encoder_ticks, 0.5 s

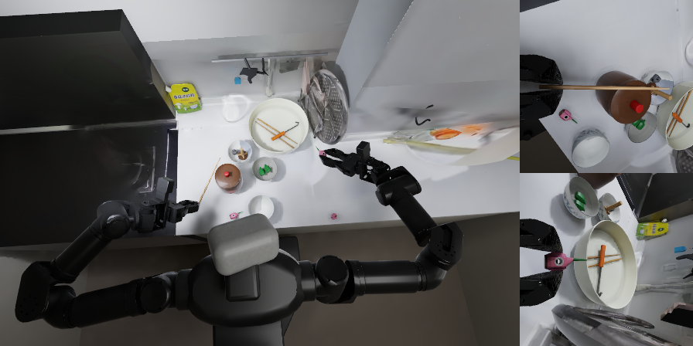R joints 113 -87 -92 -104 -75 5 32, 471 -345 139, 57 63 -52, 68 -72 -14, 25. L joints 82 81 85 -143 128 52 26, 288 198 162, 31 -46 -83, -46 -84 30, 6. Camera 77 -49 1219, 29 -1 -96, -7 -100 -1
3331,1053,1002,862,1190,2109,2415,25,2985,2964,3017,419,3505,2644,2348,6

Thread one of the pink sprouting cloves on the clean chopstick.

3364,1076,1064,782,1133,1822,2543,0,2978,3181,3006,570,3094,2599,1744,0
